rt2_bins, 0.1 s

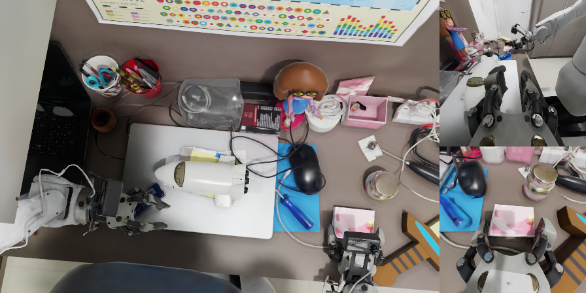R 281 -365 20, 90 -4 -43, -1 -100 7, 102. L 262 63 134, -3 -100 0, -100 3 0, 29. Camera 203 -59 1029, 23 2 -97, 9 -100 0

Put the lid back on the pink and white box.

0 128 128 134 128 128 128 50 128 128 128 128 128 128 190
